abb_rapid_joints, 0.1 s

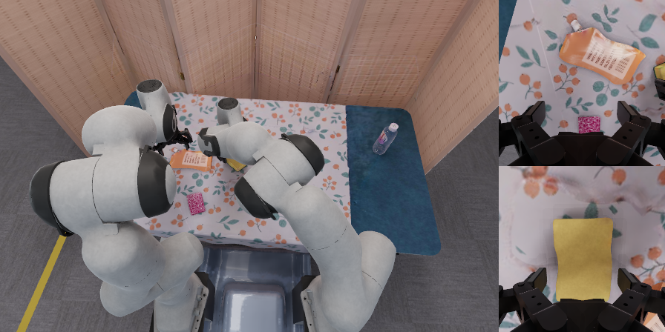R joints 56 44 -25 -101 26 139 110, 552 106 30, 0 0 -100, -67 74 0, 85. L joints 36 -3 -29 -141 -2 138 -55, 469 313 182, -1 0 -100, 32 -95 0, 85. Camera -136 12 1105, 51 2 -86, 3 -100 0
T_ROB_R: MoveAbsJ [55.9,44.2,-25.0,-100.5,26.2,138.9,109.7], vmax, fine, tool0;
T_ROB_R: g_MoveTo 85.0;
T_ROB_L: MoveAbsJ [36.4,-2.7,-28.7,-140.7,-2.0,137.9,-54.5], vmax, fine, tool0;
T_ROB_L: g_MoveTo 85.0;

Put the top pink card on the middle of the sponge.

T_ROB_R: MoveAbsJ [56.6,39.4,-26.5,-102.6,24.2,136.2,110.2], vmax, fine, tool0;
T_ROB_R: g_MoveTo 84.8;
T_ROB_L: MoveAbsJ [35.5,-5.7,-29.7,-147.0,-5.0,141.9,-53.8], vmax, fine, tool0;
T_ROB_L: g_MoveTo 84.8;
